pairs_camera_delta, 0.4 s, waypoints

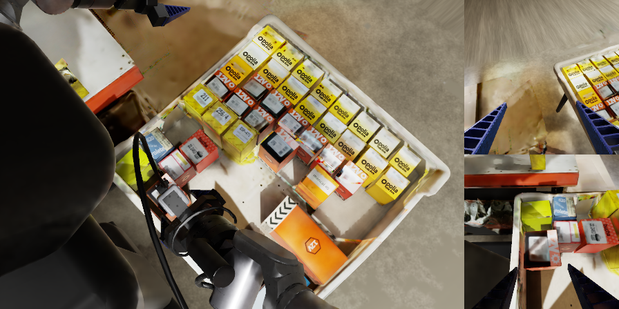R -109 101 977, -49 -30 82, 72 -67 19, 72. L -114 -335 982, 74 -21 64, 44 87 -23, 103. Camera 1104, 0 -26 -96

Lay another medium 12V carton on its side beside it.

R: position x=-16 y=-5 z=+44 rotation rx=+0.1 ry=+0.1 rz=+0.1 grip=+1
